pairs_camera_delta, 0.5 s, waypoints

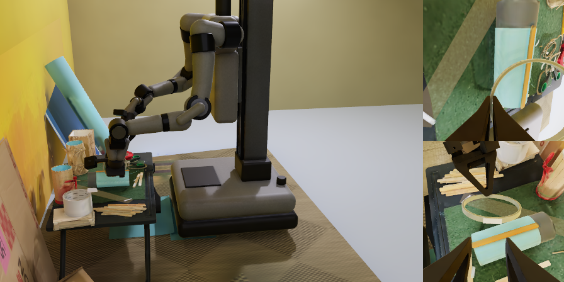R -358 11 1856, -13 86 -49, -98 -6 16, 34. L -370 125 1774, -24 53 82, -14 -85 51, 2. Base. Camera 820, 0 -94 -34

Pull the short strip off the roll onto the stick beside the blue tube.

R: position x=-9 y=+35 z=-20 rotation rx=-0.3 ry=+0.8 rz=-1.1 grip=-1 | L: position x=+0 y=+0 z=+0 rotation rx=+0.0 ry=+0.0 rz=+0.1 grip=-2 | base forward=+0 left=+0 turn_left=+0.0
